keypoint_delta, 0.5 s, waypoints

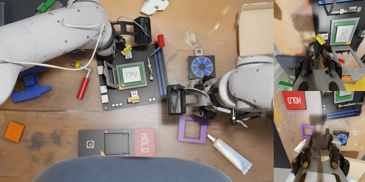R 150 934 126, -34 94 -1, -3 0 100, 54. L -59 1000 277, 22 98 3, 8 1 -100, 0. Camera 1036, 0 99 16, 100 0 0

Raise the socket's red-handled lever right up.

R500500500500500504500500495 L502499501502500499502500499
